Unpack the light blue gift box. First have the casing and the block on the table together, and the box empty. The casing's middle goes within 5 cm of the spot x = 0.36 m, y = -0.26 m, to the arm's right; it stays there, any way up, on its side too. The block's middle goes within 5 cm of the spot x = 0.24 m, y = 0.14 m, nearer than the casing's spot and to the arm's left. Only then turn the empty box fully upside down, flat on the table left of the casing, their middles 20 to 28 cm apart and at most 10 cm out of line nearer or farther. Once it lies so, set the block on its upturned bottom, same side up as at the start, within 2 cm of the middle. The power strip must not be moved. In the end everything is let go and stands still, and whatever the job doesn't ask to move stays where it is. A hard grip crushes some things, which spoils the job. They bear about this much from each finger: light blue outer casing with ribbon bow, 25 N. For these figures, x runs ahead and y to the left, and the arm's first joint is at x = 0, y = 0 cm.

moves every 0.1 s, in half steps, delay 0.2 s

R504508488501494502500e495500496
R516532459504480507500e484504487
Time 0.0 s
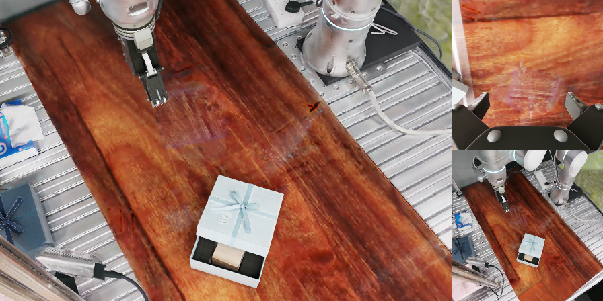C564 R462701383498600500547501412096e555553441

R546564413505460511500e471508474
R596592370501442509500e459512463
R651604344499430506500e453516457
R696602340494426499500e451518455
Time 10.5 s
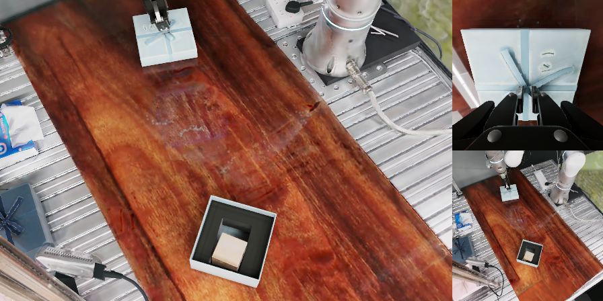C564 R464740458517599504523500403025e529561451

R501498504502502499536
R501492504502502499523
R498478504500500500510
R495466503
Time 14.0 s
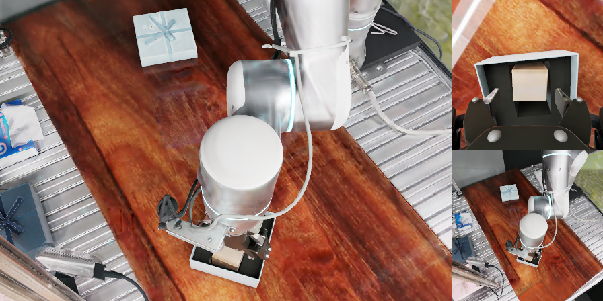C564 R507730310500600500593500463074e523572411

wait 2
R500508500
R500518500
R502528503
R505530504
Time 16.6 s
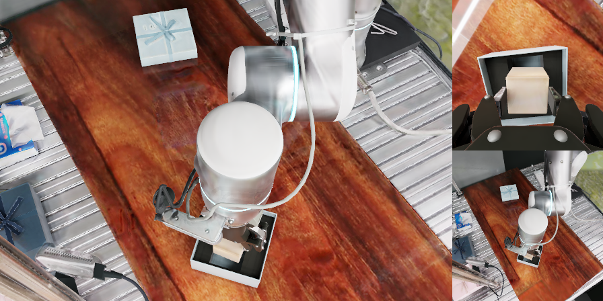C564 R506719312500600501593500462056e525568415

R506496498
R506500501
R504500499
R504500499
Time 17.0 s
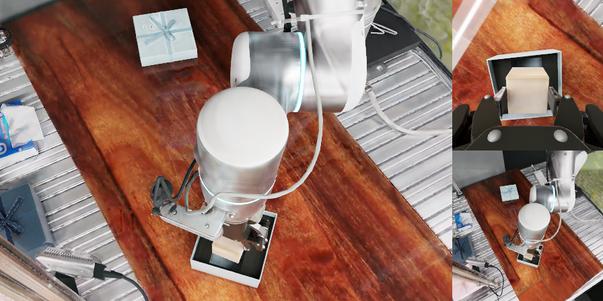C564 R506716310500600500593500463056e527567418

R504498499
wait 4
R502494503e502498503
R508476509498504497490e510488522
R518452517491510494490e522476548
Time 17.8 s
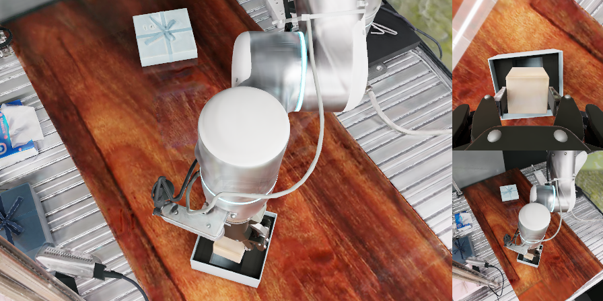C564 R506715310500600500593500463056e528565420

R524428525487516492490e537464574
R534414537485518491490e558456591
R542408546483520492490e580452600
R555412558484522494490e607454602
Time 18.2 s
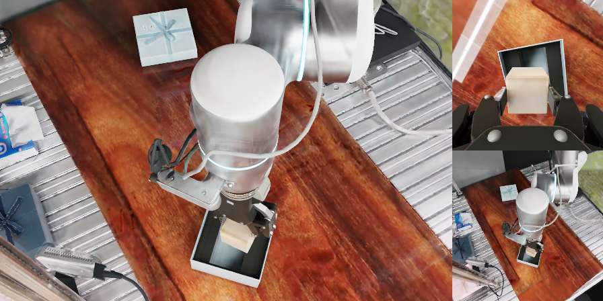C564 R511703316507599491588490453056e536560431

R563428566488522496490e631460594
R567452573492524498490e653470576
R567484580496526501490e672480554
R563518588501528502490e683494528
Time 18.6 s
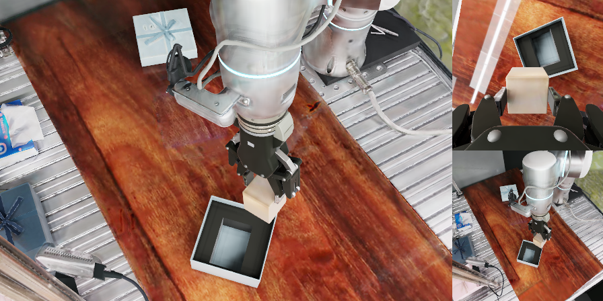C564 R523688328510597480576479439056e559553448

R550552599508530504490e684508499
R537582607512532504490e682522467
R531610613517536503490e674534436
R519624624522536505490e650544416
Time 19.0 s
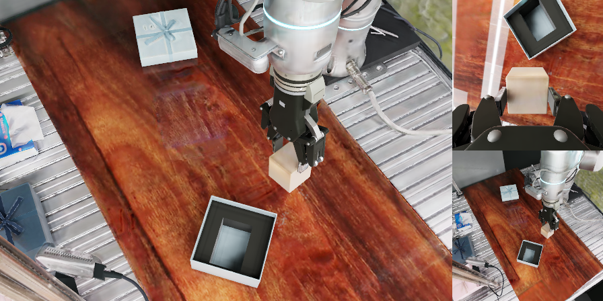C564 R534695345507597479560479423056e592554449

R510624628522536505490e623550407
R502618628521534503490e599552404
R500604624521530503490e574550406
R498584609518528502490e552544418
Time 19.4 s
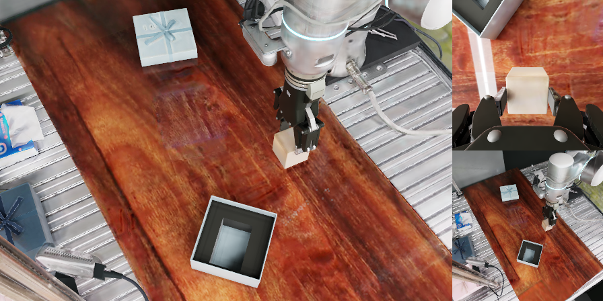C564 R537719368502599490538490408056e618562434

R500562584514520500490e535536436
R499536553510512501490e519522459
R498514523504506502490e507510486
R499502506
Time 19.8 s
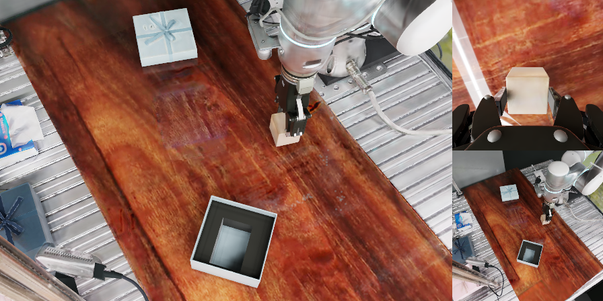C564 R537732385501600500524500403056e626568421

hold
hold
hold
hold
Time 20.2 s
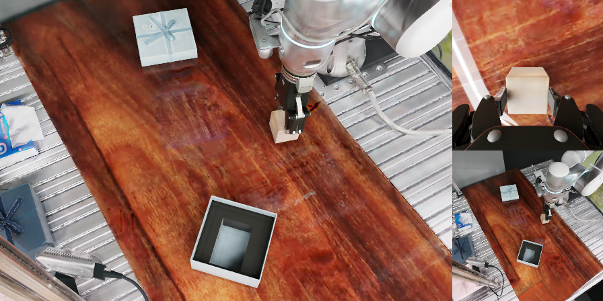C564 R537733385500600500523500403056e627569420

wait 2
R499510498
R499520498
R502522499
R503518498
R502512499
R502510499
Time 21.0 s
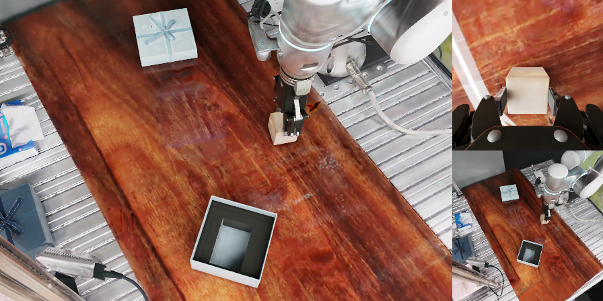C564 R537736385500600500522500402056e628571415

R501506497500498500516e513516484
R501506497500498500516e515516486
R495500496500500500516
R498500497500500500507
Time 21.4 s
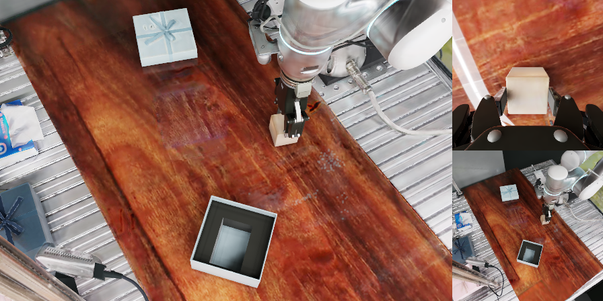C564 R538737385500600500523500403065e629573413

R499494498
R499488498
R499472496500500500468
R499460496500500500468
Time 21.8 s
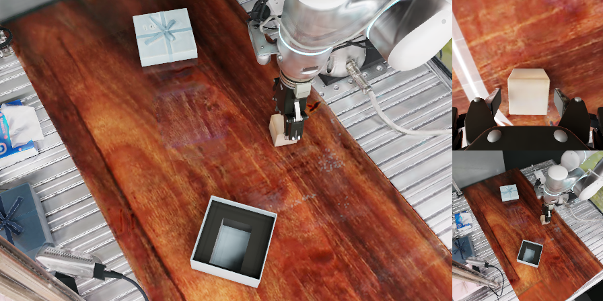C564 R537737385500600500523500403072e629573413

R494448476499500498470
R486442464499500498488
R484460465e504498517
R493484478e507504503
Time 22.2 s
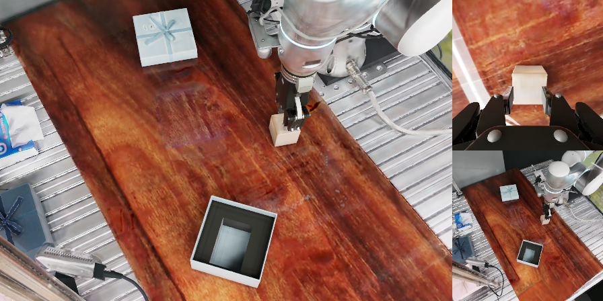C564 R536727383500600502523502403040e629570422

R498496497
hold
hold
hold
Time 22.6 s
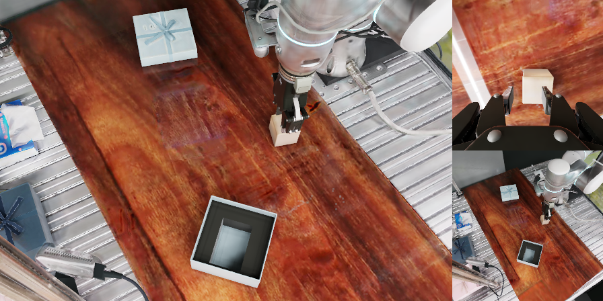C564 R535725380500600500523500403040e629570423

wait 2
R499500496499502498500e501502494
R498498487498506497500e503508479
R497496473498512494500e506516458
R491494458499518491500e505526435
R487492439497522488500e501534413
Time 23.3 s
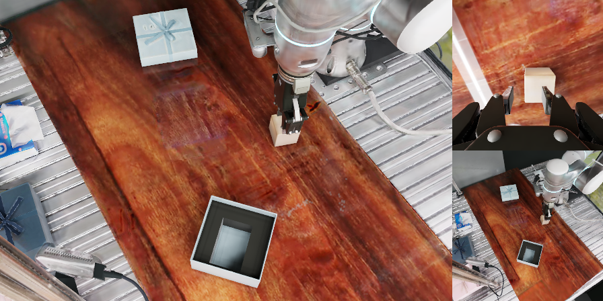C564 R536725379504600500518499402040e629572418

R482490421497524485500e493544395
R477490410496524483500e480552379
R469494398494524480500e462560369
R462498395496522476500e439566360
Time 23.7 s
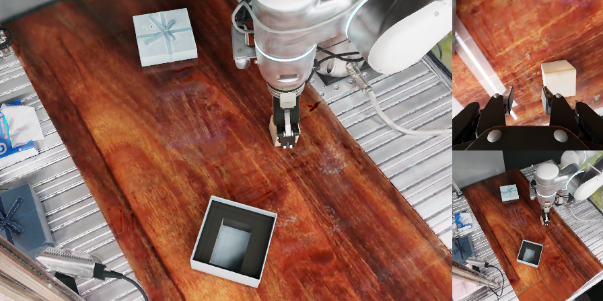C564 R535724366517599496500496400040e626580399

R455502395497520473500e417572359
R454508397496518472500e395578366
R448512407496514469500e377582378
R448516421497510463500e357584391
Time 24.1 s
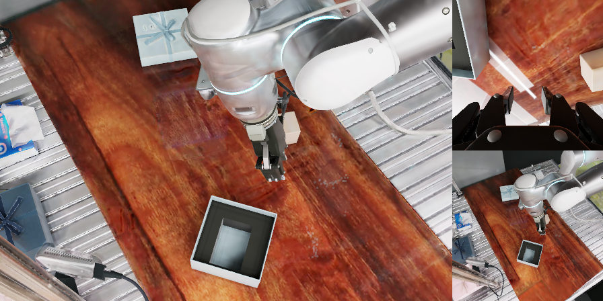C564 R531725346537592488482495402040e610593373

R446516435497508463500e343586410
R448516450495506463500e341584432
R455514468494502461500e342580453
R455512486495502463500e347576471
